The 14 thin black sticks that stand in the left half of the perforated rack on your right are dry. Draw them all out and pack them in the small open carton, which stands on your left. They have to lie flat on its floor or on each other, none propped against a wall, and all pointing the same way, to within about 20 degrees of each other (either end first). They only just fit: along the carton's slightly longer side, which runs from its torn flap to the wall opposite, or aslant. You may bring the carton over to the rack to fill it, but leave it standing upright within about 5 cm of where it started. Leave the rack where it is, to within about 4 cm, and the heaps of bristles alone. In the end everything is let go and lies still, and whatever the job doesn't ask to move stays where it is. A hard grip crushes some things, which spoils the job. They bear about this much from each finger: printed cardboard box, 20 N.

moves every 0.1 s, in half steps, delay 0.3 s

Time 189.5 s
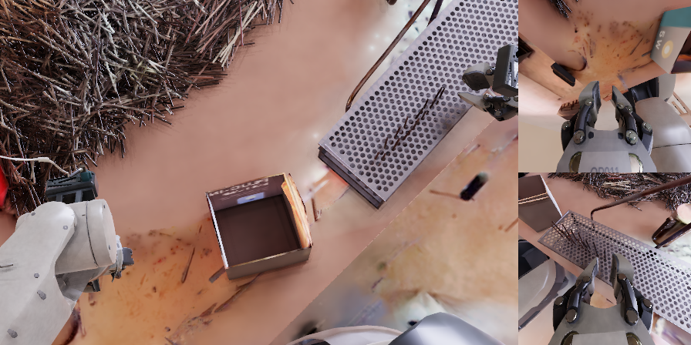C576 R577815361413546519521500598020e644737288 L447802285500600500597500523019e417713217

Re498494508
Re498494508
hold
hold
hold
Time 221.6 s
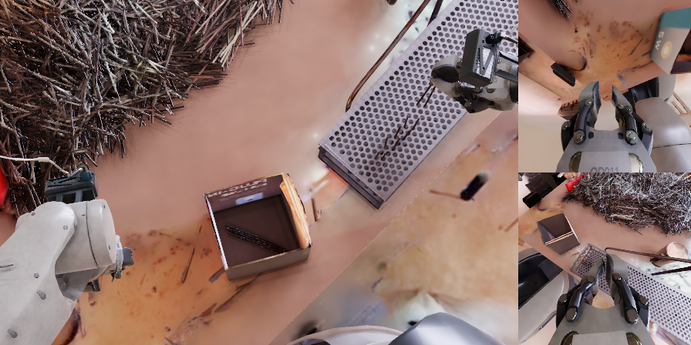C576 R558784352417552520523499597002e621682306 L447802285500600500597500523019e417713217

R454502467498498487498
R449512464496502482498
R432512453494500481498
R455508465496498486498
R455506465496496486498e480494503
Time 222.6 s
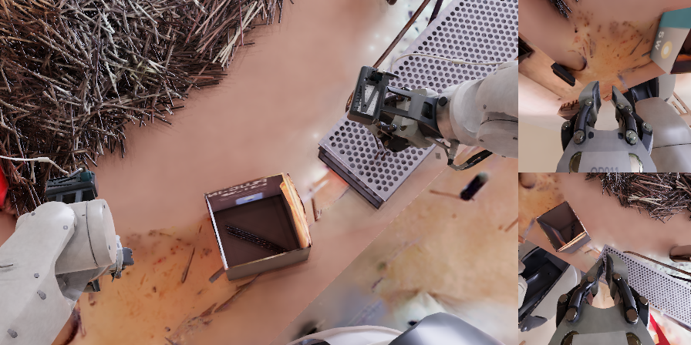C576 R533789336439577518527499596002e605670306 L447802285500600500597500523019e417713217

R434512454493498478498
R454508467496496486498e465506511
R454508471497498489498e467510512
R447512468495502484498
R432512458494498481498
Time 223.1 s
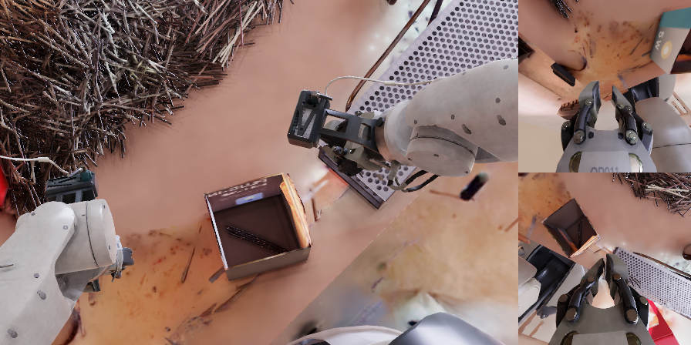C576 R522792328451586513527500596002e591669308 L447802285500600500597500523019e417713217

R454506471497498489498
R455508474499498493498
R449512469498502490498
R437512460496500491498e445524505
R456508472498498495498e465520506
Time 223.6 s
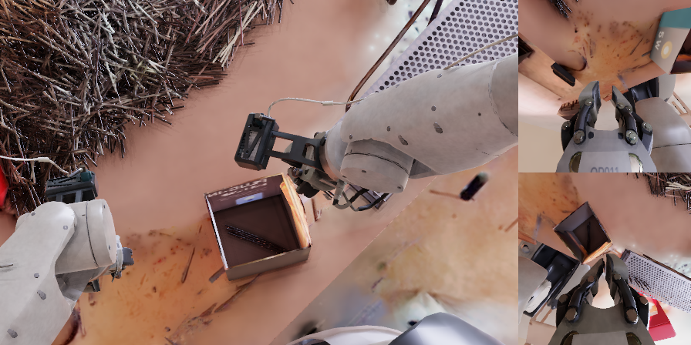C576 R511795321464592511529500596002e578671310 L447802285500600500597500523019e417713217

R462508478499498497498
R466508478497500496498
R467506481
R473504486499500497498
R480504487
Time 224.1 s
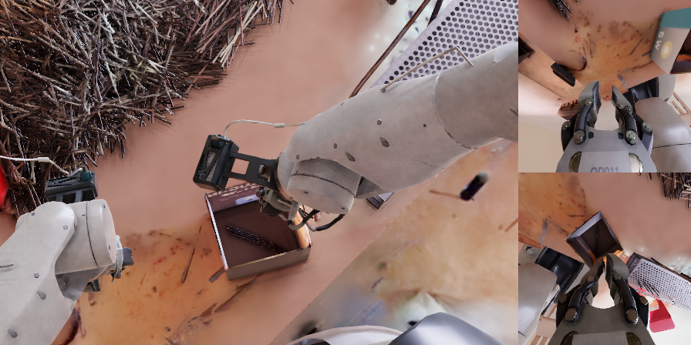C576 R500797313469595509529500596002e568674310 L447802285500600500597500523019e417713217

R481502490
R487502491
R487502491501500498498
R486504493
R484502492
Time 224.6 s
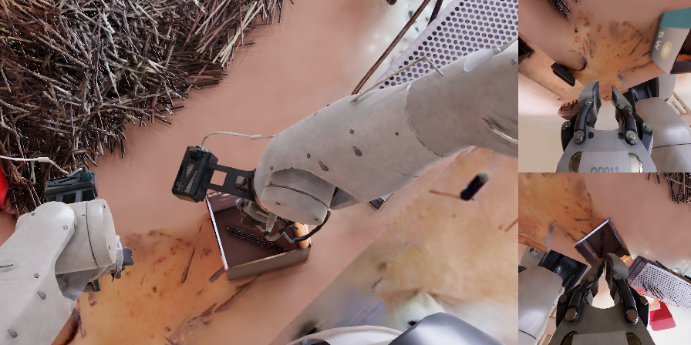C576 R495798310471595509529500596002e563676309 L447802285500600500597500523019e417713217

R491502495
R495500497
hold
hold
hold
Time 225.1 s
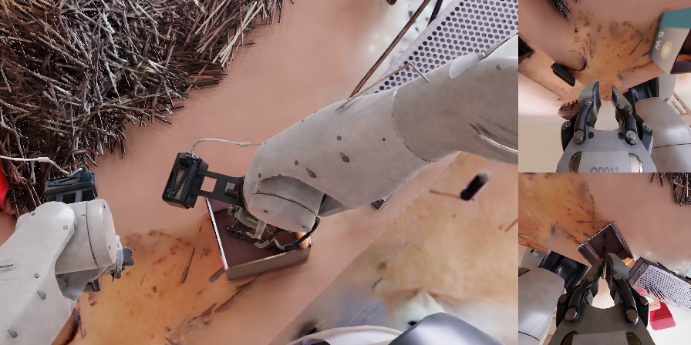C576 R493799309472595509529500596002e560678309 L447802285500600500597500523019e417713217

hold
R500530500499500497498
R500560500
R503568499
R504568500497500496498
R504572502
R502566501
R503568499
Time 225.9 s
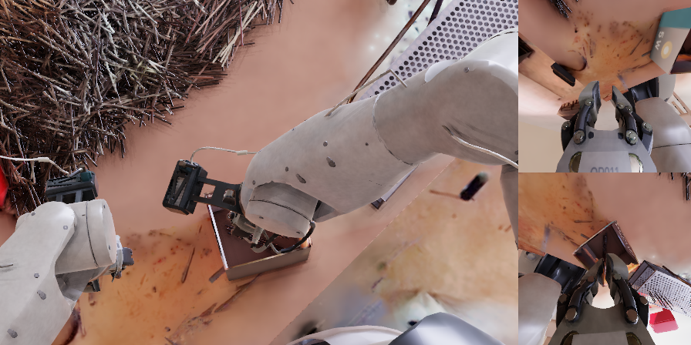C576 R492811309473596508529500596002e555686311 L447802285500600500597500523019e417713217

R500572500
R503562499499500497498
R500556500502498501498
R494556503503498506498e475540491
R495556502503500508498e475540491
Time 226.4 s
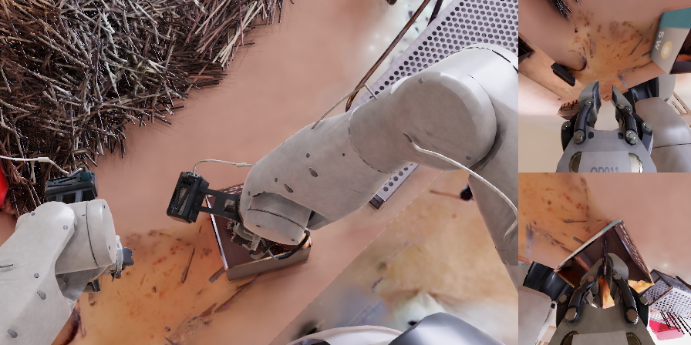C576 R492827308474596507530501596002e549699312 L447802285500600500597500523019e417713217

R504558500501500507498
R505558498501500507498
R502556501503500508498
R505536498501500503514
R512514504504496497510
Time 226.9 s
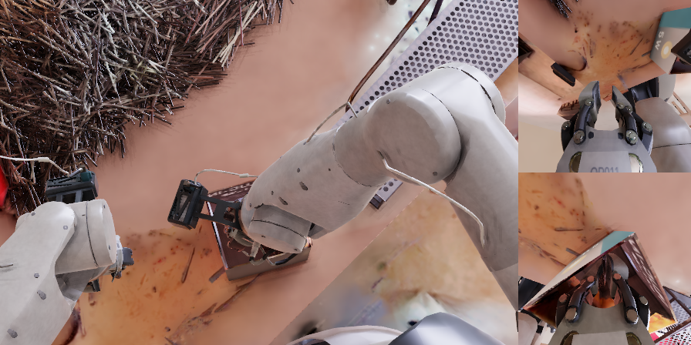C576 R488839310465593510529501596003e544708310 L447802285500600500597500523020e417713217

R505502507501500498506
hold
hold
hold
R503456499
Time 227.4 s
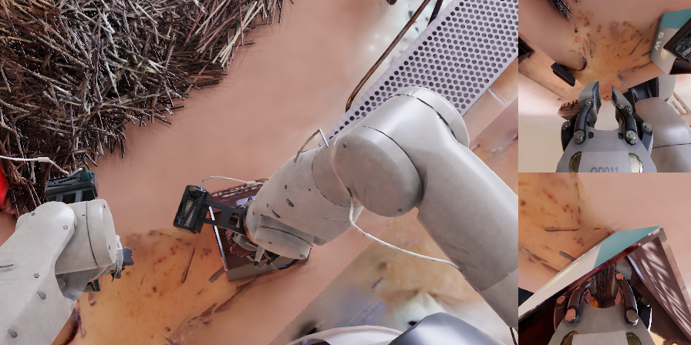C576 R489844310464593510529501596012e537708305 L447802285500600500597500523020e417713217

R506414497
R505390498503500504500
R510386498e546400506
R513384498502500505506e558402506
R511382497501500507506
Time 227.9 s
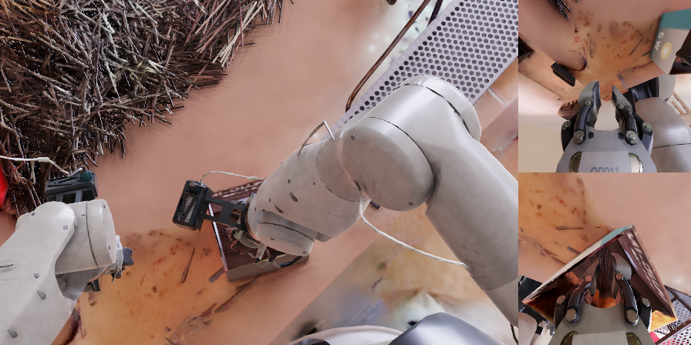C576 R490831309464593511529500596012e540698304 L447802285500600500597500523020e417713217

R508428497
R501474498
R502498496
hold
hold
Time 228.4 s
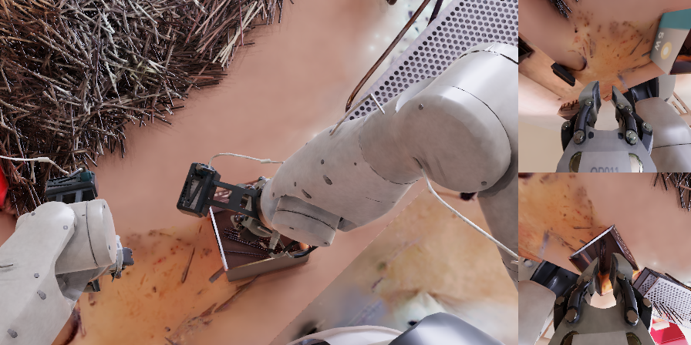C576 R493810309461591512529500596017e550680304 L447802285500600500597500523020e417713217

hold
R526494511502498505500
R551490527504498514500
R569490536504500514500
R551494524503500508500
R550494526504500509500e545498521
R556492532504498514500e559500526
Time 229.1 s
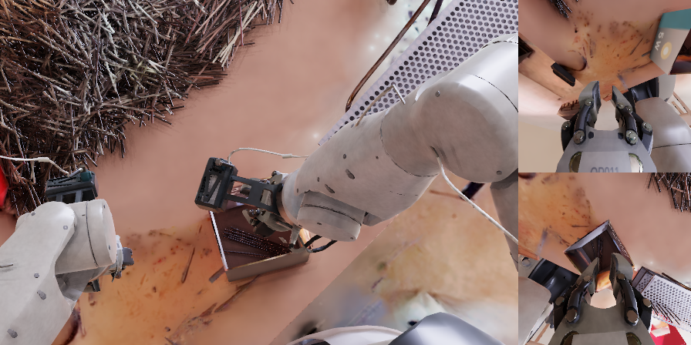C576 R500808313453588513527500596017e555678307 L447802285500600500597500523020e417713217

R571494537504502514500
R550496526503502508500
R551500524503500508500
R557496530503498515500
R574500536504502514500
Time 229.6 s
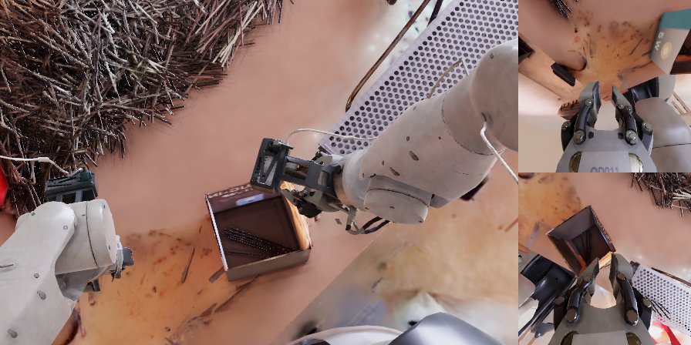C576 R513807320445582515527500596017e568678312 L447802285500600500597500523020e417713217

R554502526503502508500e549510514
R552502525503500508500e553512514
R558498532504500514500
R571500542504502514500
R550504529503502508500
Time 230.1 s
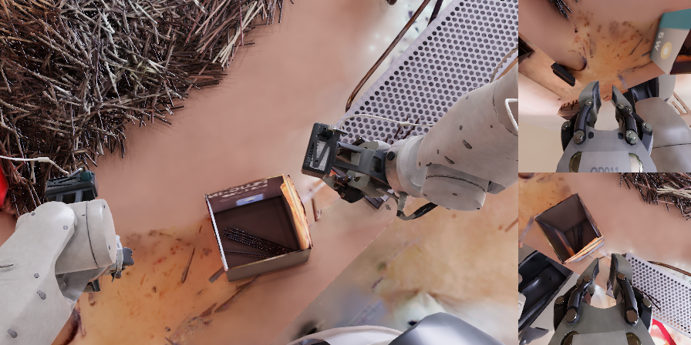C576 R525806325435574516524501597017e578680315 L447802285500600500597500523020e417713217

R551504527504502509500
R559500529504498514500
R574504539504500514500e567526506
R552504530503500508500e553520503
R550502529503502508500
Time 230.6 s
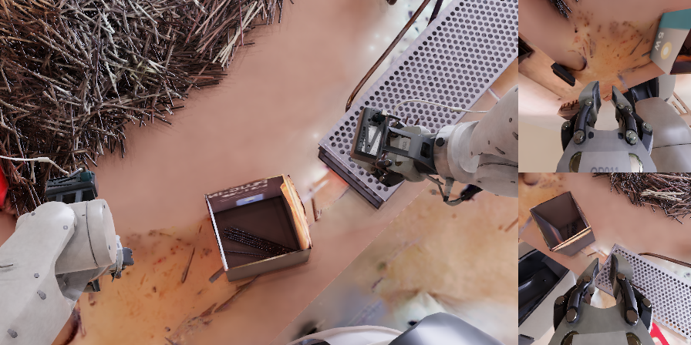C576 R539805332426565517523501597017e589684318 L447802285500600500597500523020e417713217

R556498532504500514500
R573504538504500514500
R551504527504500509500
R551508527504500509500e548530496
R557508530502498513500e556540493
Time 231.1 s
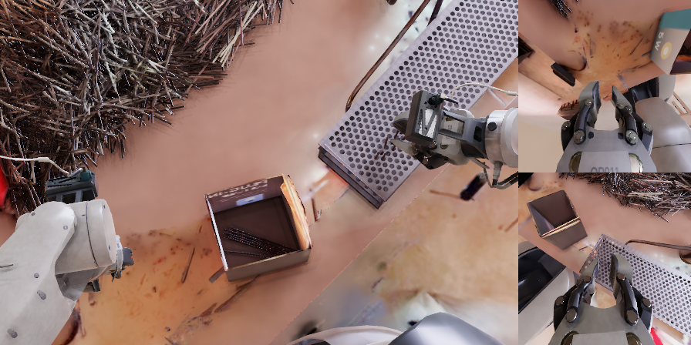C576 R552804340419555518522501598017e602691318 L447802285500600500597500523020e417713217

R560510536505500512500
R544508528504500509500
R521522516
R505530507
R499530502
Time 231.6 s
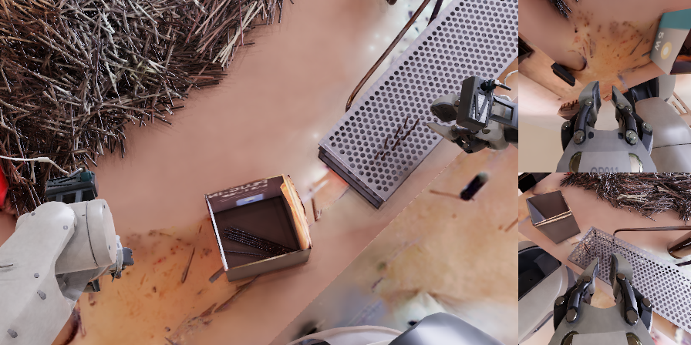C576 R565806346414547519521500598017e612699318 L447802285500600500597500523020e417713217

R499526502e523528494
R501522503e528524490
R499514506
R498514504501500503500
R501516503
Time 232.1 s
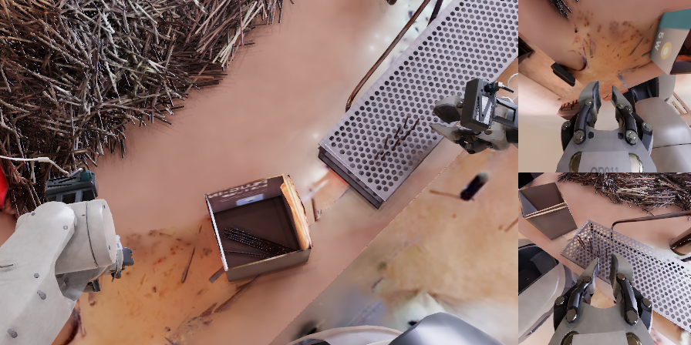C576 R565812347413547519521500598017e615706317 L447802285500600500597500523020e417713217

R501516503
R499510502e521514491
R500504500e522508489
R502498505
hold
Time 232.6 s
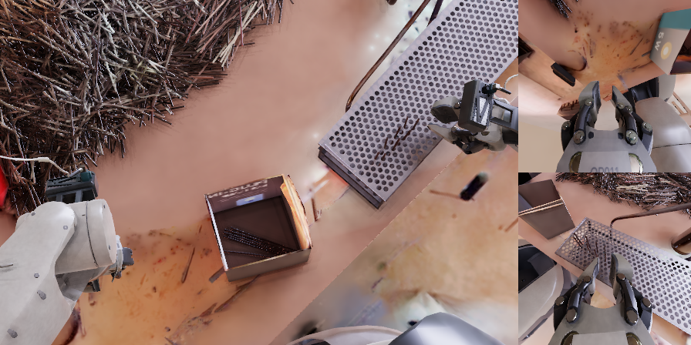C576 R565816347413546518521501598017e617710317 L447802285500600500597500523020e417713217

hold
hold
hold
R483514502
R465526506
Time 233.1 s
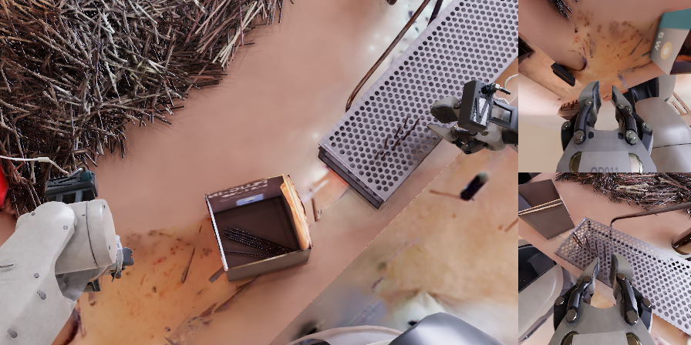C576 R565816348413545519521500598017e618711316 L447802285500600500597500523020e417713217

R458524507
R463522506
R480512503500500500482e500514500
R493504501500500500482e509506496
R499500502502500501492
R500500500
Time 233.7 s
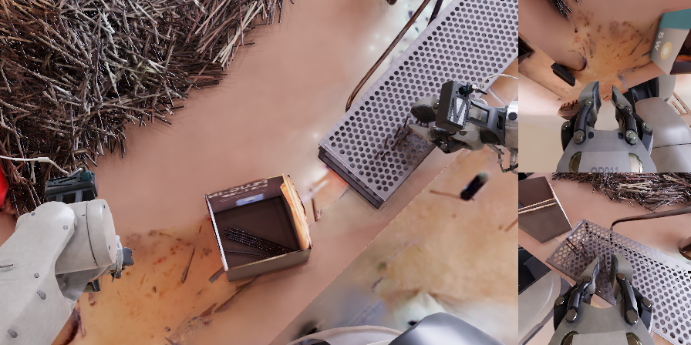C576 R557821349413546519521500598008e615715318 L447802285500600500597500523020e417713217

hold
hold
R500476500
R500450500
R500420500
R497402501
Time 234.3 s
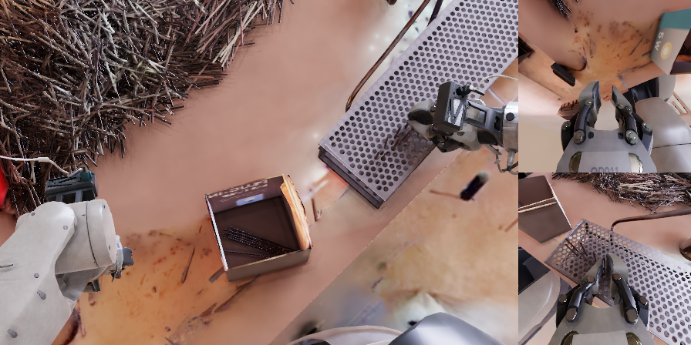C576 R557819350413545519521500598002e617712316 L447802285500600500597500523020e417713217

R497394501e536412462
R499392502e528412460
R494392499500502500498
R487396495500502496498
R466440478497500485498
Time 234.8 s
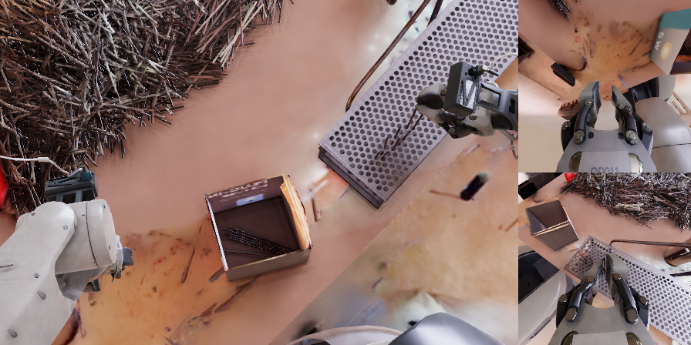C576 R557797349413545518521500598002e621694311 L447802285500600500597500523020e417713217

R449480464496500478498
R441494458495500479498e473458486
R436500458494500481498e478470491
R434506458495500479498
R433512456493500478498
